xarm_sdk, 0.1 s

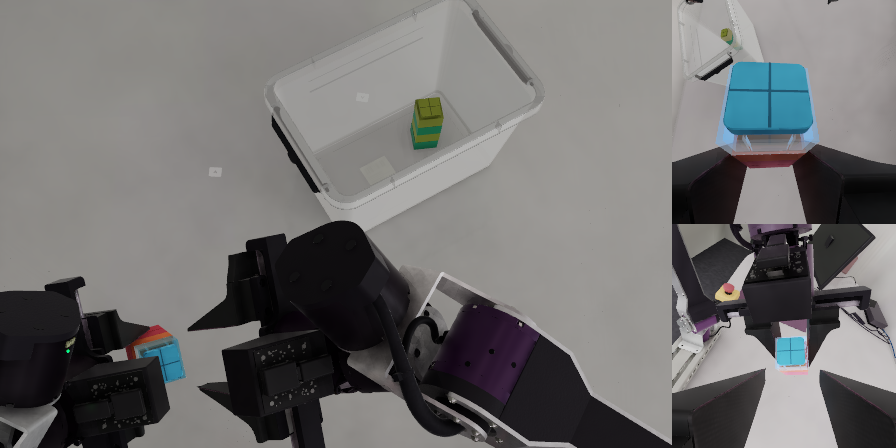R 199 102 357, 15 79 -60, 90 14 40, 45. L 224 168 288, 52 -31 -80, -85 -15 -50, 31. Camera 49 11 946, 40 -2 -92, -5 -100 0
right.set_servo_cartesian([198.9, 101.9, 357.4, 146.1, -43.5, 123.7])
right.set_gripper_position(428)
left.set_servo_cartesian([223.9, 168.3, 288.4, -148.0, -20.0, -92.2])
left.set_gripper_position(298)

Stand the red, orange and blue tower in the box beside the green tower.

right.set_servo_cartesian([198.0, 107.1, 354.6, 143.2, -42.1, 126.1])
right.set_gripper_position(435)
left.set_servo_cartesian([224.4, 168.2, 284.8, -151.2, -19.5, -90.1])
left.set_gripper_position(0)
